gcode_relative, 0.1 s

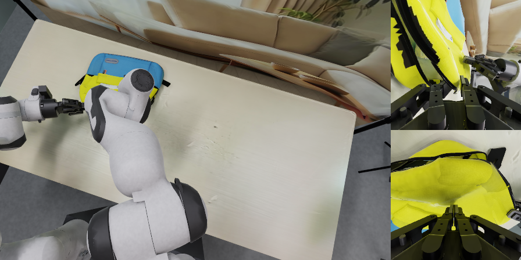R 591 213 98, 7 49 -87, -72 62 29, 1. L 508 339 100, 45 -84 -30, 14 -27 95, 14. Camera 324 -178 1003, 23 7 -97, 28 -96 0

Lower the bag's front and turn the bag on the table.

T1 G91 G1 X-2.0 Y-1.1 Z0.0 A-0.1 B-0.1 C0.1 S0.2
T2 G91 G1 X0.0 Y0.0 Z0.0 A0.0 B0.0 C-1.2 S0.0
